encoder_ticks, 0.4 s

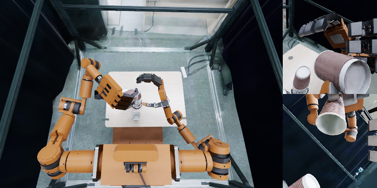R joints 111 -75 -129 -85 37 -39 49, 375 -37 522, -33 92 -23, -94 -29 18, 104, tips -129 -34 145, -211 -152 118, -189 -184 115, -163 -211 102. L joints -144 -88 -76 65 -123 -119 -77, 366 85 567, 46 -40 -79, -9 -91 41, 51, tips -131 57 131, -156 127 127, -119 142 128, -93 166 116. Camera 78 -10 1463, 32 -1 -95, 0 -100 2
3315,1199,581,1083,2474,1602,2608,104,-129,-34,145,-211,-152,118,-189,-184,115,-163,-211,102,404,1043,1188,2787,645,696,1170,51,-131,57,131,-156,127,127,-119,142,128,-93,166,116

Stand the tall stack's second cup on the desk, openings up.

3339,1188,549,1094,2542,1626,2610,103,-129,-34,145,-211,-152,119,-188,-184,116,-162,-210,103,404,1043,1188,2787,645,696,1170,50,-131,57,131,-157,127,127,-118,142,128,-93,165,116
